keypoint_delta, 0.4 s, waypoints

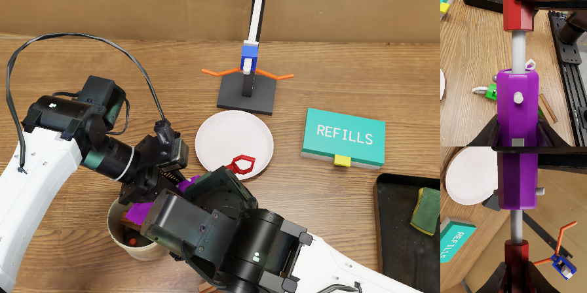R 14 573 243, 1 59 80, -57 -66 49, 15. L -57 628 241, 78 60 -16, -3 -23 -97, 24. Camera 867, 1 89 46, 100 -1 0

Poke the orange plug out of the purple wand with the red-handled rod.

R493506499492490508509510493 L499501499498509524497498477
